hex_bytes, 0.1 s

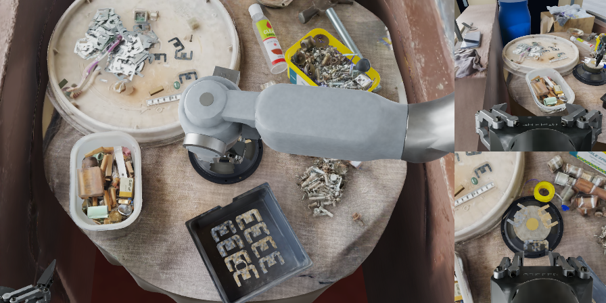R -11 932 379, 4 98 17, 97 0 -25, 43. L -319 829 174, 15 57 81, 98 1 -19, 102. Camera 1024, 0 92 39, 100 0 0

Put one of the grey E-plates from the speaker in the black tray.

71F8947D98468036D1B0C800800800800800800000
